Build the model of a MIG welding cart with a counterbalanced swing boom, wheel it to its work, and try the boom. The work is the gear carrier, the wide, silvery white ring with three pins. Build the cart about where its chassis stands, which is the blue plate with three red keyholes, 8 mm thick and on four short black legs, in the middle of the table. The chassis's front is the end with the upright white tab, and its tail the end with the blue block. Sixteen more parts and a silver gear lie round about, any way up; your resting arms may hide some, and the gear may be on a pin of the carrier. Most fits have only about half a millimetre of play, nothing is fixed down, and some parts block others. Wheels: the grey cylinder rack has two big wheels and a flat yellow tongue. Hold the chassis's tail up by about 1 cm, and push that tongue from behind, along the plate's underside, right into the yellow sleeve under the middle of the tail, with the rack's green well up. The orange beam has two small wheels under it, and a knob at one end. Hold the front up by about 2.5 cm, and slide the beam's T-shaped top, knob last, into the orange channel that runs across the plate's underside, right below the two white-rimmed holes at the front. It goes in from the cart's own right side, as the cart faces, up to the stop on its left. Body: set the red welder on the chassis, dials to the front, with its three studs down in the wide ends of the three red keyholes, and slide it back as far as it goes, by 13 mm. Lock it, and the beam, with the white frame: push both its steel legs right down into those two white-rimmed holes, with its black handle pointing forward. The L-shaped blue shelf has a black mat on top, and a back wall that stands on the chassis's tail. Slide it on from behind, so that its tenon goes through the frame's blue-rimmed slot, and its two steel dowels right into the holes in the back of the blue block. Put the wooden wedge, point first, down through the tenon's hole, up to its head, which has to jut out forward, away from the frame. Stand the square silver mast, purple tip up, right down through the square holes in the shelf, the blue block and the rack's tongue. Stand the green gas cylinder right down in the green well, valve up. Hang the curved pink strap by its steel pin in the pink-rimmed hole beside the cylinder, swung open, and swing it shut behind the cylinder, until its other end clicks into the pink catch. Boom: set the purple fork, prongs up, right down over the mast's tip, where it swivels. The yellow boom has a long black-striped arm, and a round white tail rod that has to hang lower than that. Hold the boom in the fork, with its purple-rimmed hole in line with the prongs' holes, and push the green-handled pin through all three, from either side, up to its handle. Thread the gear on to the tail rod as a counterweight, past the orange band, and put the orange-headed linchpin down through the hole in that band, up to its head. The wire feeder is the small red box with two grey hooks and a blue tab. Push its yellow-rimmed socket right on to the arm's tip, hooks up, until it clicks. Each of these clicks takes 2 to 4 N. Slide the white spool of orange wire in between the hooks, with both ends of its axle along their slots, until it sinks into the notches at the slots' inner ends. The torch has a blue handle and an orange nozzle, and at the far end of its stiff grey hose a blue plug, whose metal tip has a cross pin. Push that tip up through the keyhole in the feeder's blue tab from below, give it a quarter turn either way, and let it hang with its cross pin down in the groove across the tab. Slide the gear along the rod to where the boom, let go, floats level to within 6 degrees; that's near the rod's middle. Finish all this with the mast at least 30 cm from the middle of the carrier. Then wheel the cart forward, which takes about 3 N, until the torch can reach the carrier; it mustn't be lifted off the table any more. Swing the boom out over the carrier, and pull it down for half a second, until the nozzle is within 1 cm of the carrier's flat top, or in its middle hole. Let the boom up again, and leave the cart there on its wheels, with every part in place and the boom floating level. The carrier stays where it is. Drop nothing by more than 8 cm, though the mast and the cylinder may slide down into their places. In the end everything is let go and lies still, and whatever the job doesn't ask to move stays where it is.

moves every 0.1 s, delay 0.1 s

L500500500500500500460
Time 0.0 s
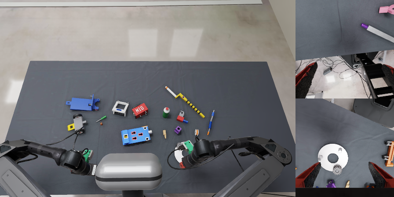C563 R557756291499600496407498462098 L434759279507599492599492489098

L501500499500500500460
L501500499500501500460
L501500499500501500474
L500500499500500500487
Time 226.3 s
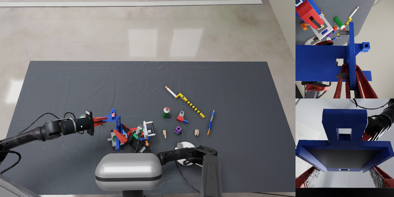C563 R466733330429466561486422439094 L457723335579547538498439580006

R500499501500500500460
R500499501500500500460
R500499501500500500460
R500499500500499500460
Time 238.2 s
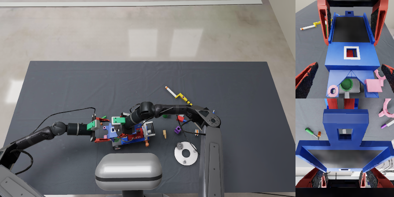C563 R465754333437577489513497401080 L455753331590542510513497401096

L504501499
L504501500
L504501500
L504501500
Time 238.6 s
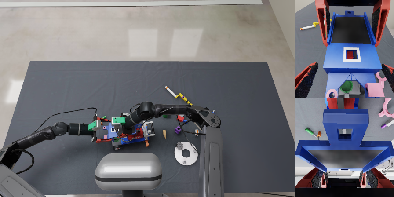C563 R465754333437577489513497401080 L457753331590542510513497401096

L503501500
L503501500
L502501500
L503501500
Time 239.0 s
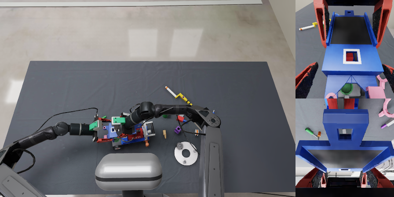C563 R465754333437577489513497401080 L458754331590542510512497401096

L502500500
L503500500
L503501500
L503501500
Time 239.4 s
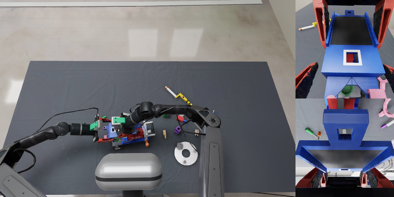C563 R465754333437577489513497401080 L458754331590542510513497401096

L503501500
L502500500
hold
hold
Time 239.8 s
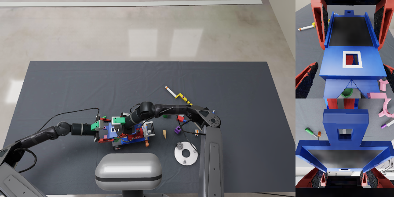C563 R465754333437577489513497401080 L459754331590542510512497401096

L500500500500499500460
L501500500500499500460
L500500500500500500460
L499500501500499500460
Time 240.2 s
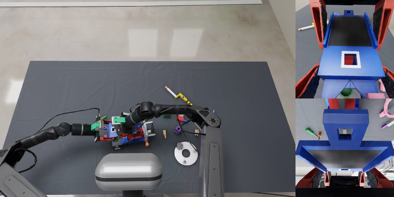C563 R466754334437577489513497401080 L460754331590542510513497401080

L500500500500499500460
L500500500500500500460
hold
hold
